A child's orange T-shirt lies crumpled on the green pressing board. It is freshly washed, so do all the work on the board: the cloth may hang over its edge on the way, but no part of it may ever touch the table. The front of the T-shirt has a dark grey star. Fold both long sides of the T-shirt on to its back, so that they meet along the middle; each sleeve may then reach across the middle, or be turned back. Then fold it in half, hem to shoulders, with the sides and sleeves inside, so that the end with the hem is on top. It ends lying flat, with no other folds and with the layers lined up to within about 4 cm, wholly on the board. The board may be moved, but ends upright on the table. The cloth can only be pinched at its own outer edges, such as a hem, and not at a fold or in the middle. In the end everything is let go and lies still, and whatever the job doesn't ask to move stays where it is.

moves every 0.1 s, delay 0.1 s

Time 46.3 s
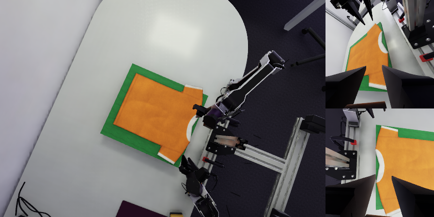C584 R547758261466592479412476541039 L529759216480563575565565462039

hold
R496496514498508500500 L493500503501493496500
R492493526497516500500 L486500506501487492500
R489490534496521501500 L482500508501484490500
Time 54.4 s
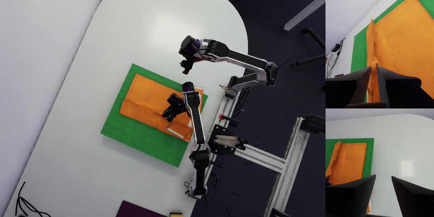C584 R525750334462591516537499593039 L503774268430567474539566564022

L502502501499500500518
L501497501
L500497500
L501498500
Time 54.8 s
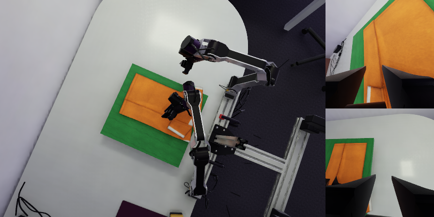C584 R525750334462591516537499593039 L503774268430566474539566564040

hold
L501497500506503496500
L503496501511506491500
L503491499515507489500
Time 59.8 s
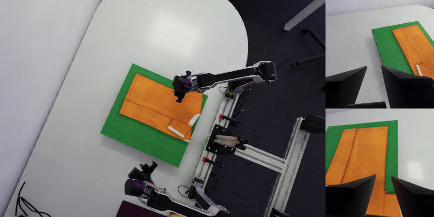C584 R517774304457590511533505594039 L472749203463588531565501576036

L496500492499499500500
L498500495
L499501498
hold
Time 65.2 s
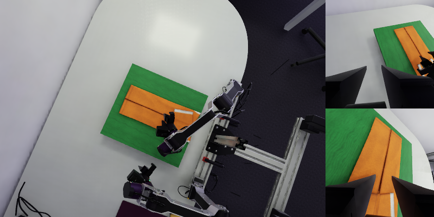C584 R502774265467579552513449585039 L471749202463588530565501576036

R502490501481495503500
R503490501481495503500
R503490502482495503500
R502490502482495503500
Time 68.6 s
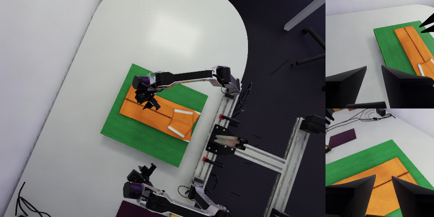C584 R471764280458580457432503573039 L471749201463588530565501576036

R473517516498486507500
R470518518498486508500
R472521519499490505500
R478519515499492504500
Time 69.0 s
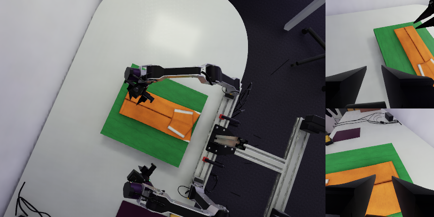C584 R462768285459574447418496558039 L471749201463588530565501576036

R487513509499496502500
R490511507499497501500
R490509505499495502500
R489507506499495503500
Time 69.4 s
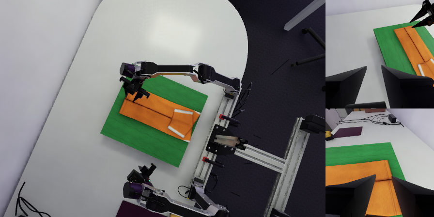C584 R457771288460571443414493551039 L471749201463588530565501576036

R491509506500497501500
R493508505500497500500
R493506504499497501500
R493506504499497501500
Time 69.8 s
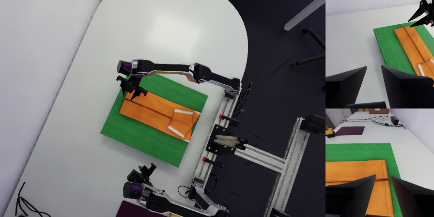C584 R454772289461570440412491547039 L471749201463588530565501576036

R494507505500497501500
R495506503
R497505502
R499503500
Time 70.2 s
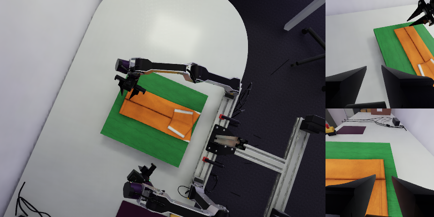C584 R453774291461570439411489545039 L471749201463588530565501576036

hold
hold
hold
R500509500
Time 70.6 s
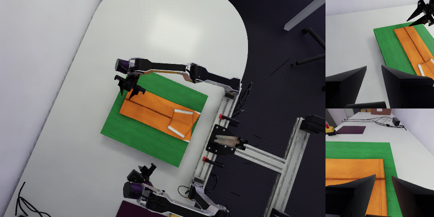C584 R453774291461570439411490545039 L471749201463588530565501576036

R499514500
R499517501
R500516501
R500511501
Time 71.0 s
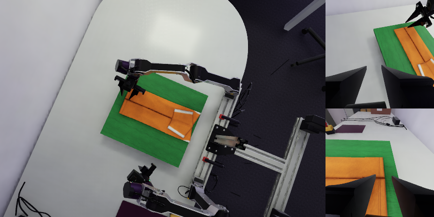C584 R452778291461570439411489545039 L471749201463588530565501576036

R500509500
R500508500
R500509500
R500510500
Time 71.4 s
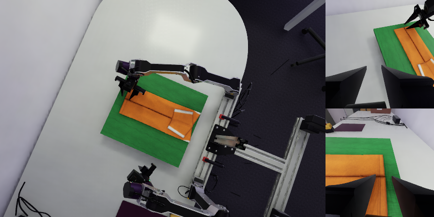C584 R452781291461570439411489545039 L471749201463588530565501576036

R500509500
R501506500500500500461
R501505501500500499461
R501505501500500499475
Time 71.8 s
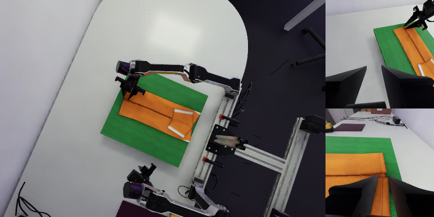C584 R452782290461569439411489544012 L471749201463588530565501576036

R501505501500500499489
R501505501500500499489
R500504500500500499489
R500503500
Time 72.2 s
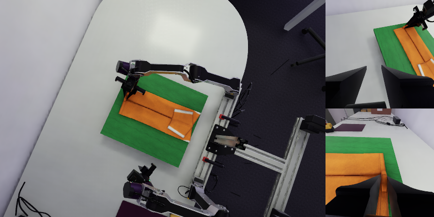C584 R451782291461568438411489544012 L471749201463588530565501576036

R501503500
R501503500
R501503500
R501503500
R501503500
R501502500
R501502500
R501502500
R501502500
R501502500
R501502500
R501502500
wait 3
R504481499502500504490
R507461497504499508490
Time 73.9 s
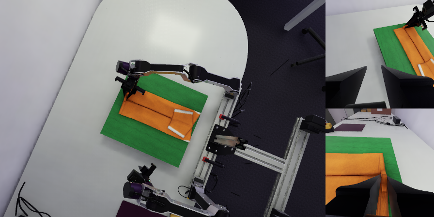C584 R452782291461569439411489544012 L471749201463588530565501576036

R508443496506499512490
R503426494505498517490
R503417491505497520490
R504417491505498521490
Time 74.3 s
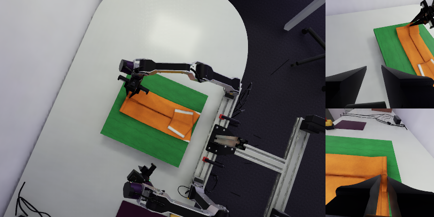C584 R456769291456570444412478542012 L471749201463588530565501576036

R506419491505499521490
R508420491506499522490
R510420490506498522490
R511419489505498522490
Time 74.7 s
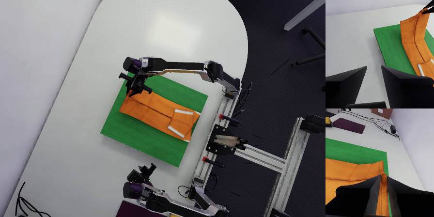C584 R460749289444566449417460539012 L471749201463588530565501576036

R512419490505499522490
R513419490505499523490
R520437487505498522490
R525455484505498520490
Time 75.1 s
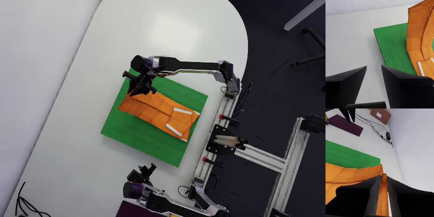C584 R464730287431557454428441535012 L471749201463588530565501576036

R522471487503498513490
R517482489501498509490
R511488492500499508490
R510492493500499507490
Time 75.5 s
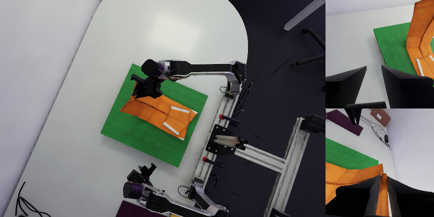C584 R470731284428554456431435532012 L471749201463588530565501576036

R509490493500498506490
R507486493500498506490
R505484494499499507490
R504484494499499508490
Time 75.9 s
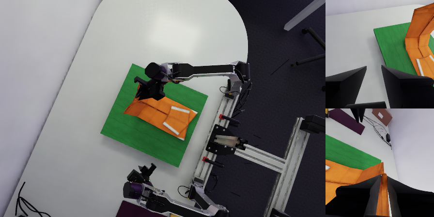C584 R472735283429555456431435531012 L471749201463588530565501576036

R504485494500499507490
R505485494500499506490
R503482495499499507490
R502480496499499507490
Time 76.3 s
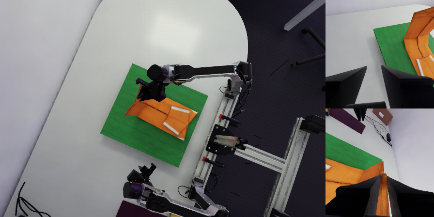C584 R474737282429555456431435531012 L471749201463588530565501576036

R500478496499499507490
R500477496499499507490
R500478496499499507490
R500478496499499506490
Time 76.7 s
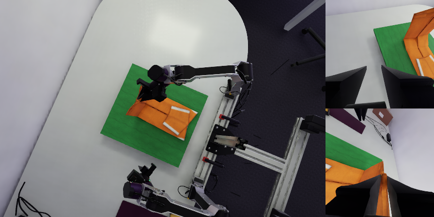C584 R474737282428554456432433531012 L471749201463588530565501576036

R500482497499499505490
R500489498499499503490
R499494499
R499497500
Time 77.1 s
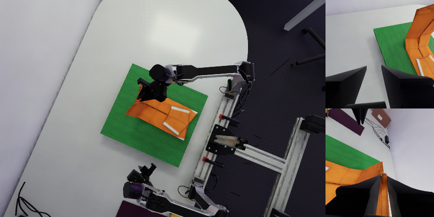C584 R474733282426551456434431531012 L471749201463588530565501576036

hold
hold
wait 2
R514502495501501501490
R528503491501501502490
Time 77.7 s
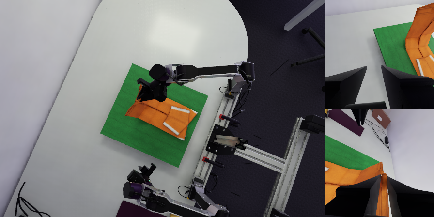C584 R474732281425549456436430531012 L471749201463588530565501576036

R538503486501501502490
R540503485501501503490
R541503484502501504490
R541505484502500503490
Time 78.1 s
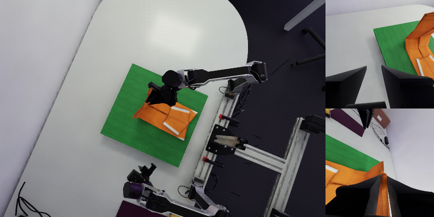C584 R487734277422548459439428532012 L471749201463588530565501576036

R540508483501499503490
R538510482501499503490
R537512482
R536516482501499502490
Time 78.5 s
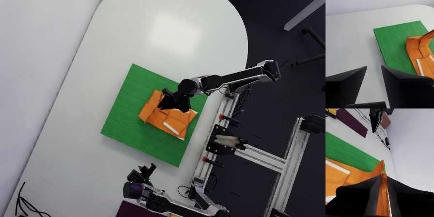C584 R500738271421546460441425531012 L471749201463588530565501576036

R535519483
R534522483501498501490
R532525484
R530527485
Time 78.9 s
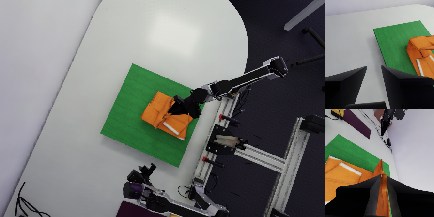C584 R511744266420544460443424530012 L471749201463588530565501576036

R529530486
R529532486
R528533487
R528533487501497499490
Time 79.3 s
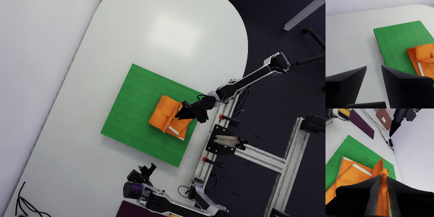C584 R520755261419544460443424531012 L471749201463588530565501576036

R527532487501496498490
R527531487502496497490
R527531488504496497490
R526530488508495497490
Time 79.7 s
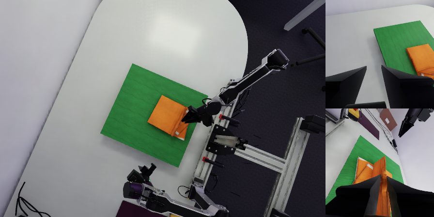C584 R529765257421545458441424528012 L471749201463588530565501576036

R525530489511495497490
R522528490516494496490
R521531493521493495490
R514525497516495495529
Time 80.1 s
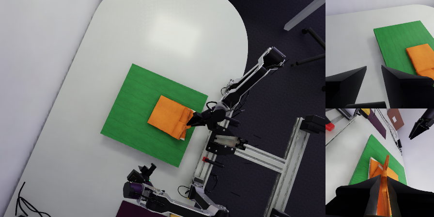C584 R535770252423551462441420513012 L471749201463588530565501576036

R510520500509497495529
R506513503505499496522
R503505502
R502504502
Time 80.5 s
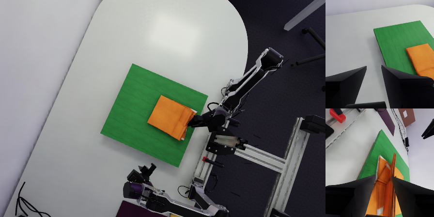C584 R537775252426557464437422506039 L471749201463588530565501576036

R502503501
R501503501
R505496503498495497500
R510490506494490495500
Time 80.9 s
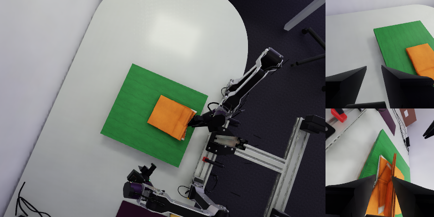C584 R539776252430560461434425503039 L471749201463588530565501576036

R509474510491491497500
R506463512490493499500
R504453510489493501500
R502444508488494503500
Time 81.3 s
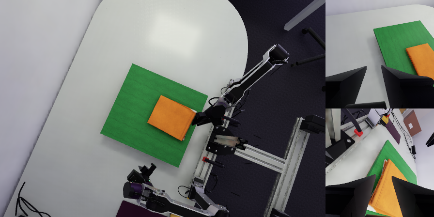C584 R545768254442560445428430500039 L471749201463588530565501576036

R498460507492498504500
R496479505496501504500
R498494503
hold
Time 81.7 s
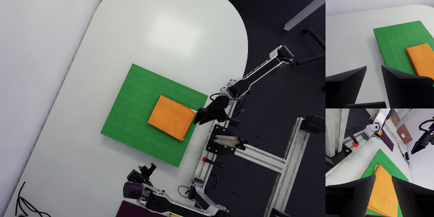C584 R544757255441553439431428504039 L471749201463588530565501576036

hold
hold
hold
hold
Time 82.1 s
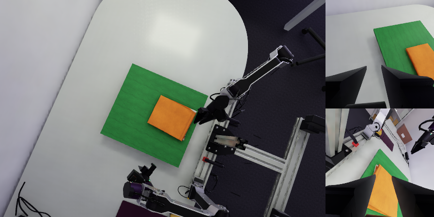C584 R544757256441553439431428504039 L471749201463588530565501576036

hold
hold
hold
hold
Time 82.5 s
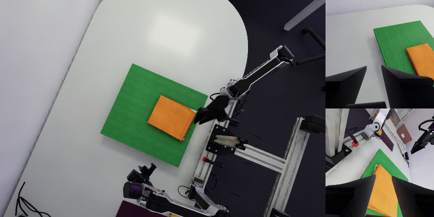C584 R544757256441553440431428504039 L471749201463588530565501576036

hold
hold
hold
hold
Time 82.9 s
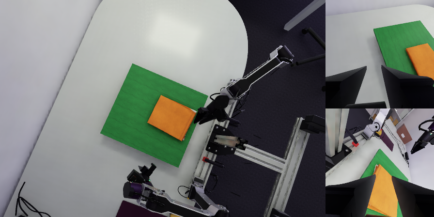C584 R544757256441553440431428504039 L471749201463588530565501576036

hold
hold
hold
hold
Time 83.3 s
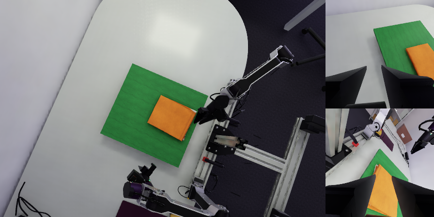C584 R544757256441553440431428504039 L471749201463588530565501576036

done
